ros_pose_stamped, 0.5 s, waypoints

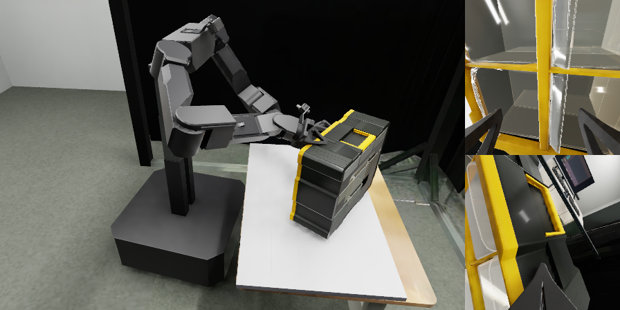R 657 -255 317, 93 17 -33, 38 -52 77, 0. L 705 -53 210, 88 -42 23, 21 -9 -97, 84. Base. Camera 620 -1213 888, -22 79 -56, 96 27 0
right_pose: {position: {x: 0.6565, y: -0.2550, z: 0.3166}, orientation: {x: 0.687, y: 0.442, z: 0.535, w: 0.216}}
right_gripper: {position: 0.0000}
left_pose: {position: {x: 0.7051, y: -0.0527, z: 0.2104}, orientation: {x: -0.329, y: 0.528, z: -0.660, w: 0.420}}
left_gripper: {position: 0.0836}
base: {forward: 0.0000, left: 0.0000, turn_left: 0.000}

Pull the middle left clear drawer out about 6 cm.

right_pose: {position: {x: 0.6468, y: -0.2552, z: 0.2943}, orientation: {x: 0.700, y: 0.454, z: 0.512, w: 0.207}}
left_pose: {position: {x: 0.7039, y: -0.0548, z: 0.2144}, orientation: {x: -0.333, y: 0.526, z: -0.659, w: 0.422}}
left_gripper: {position: 0.0853}
base: {forward: 0.0000, left: 0.0000, turn_left: -0.001}
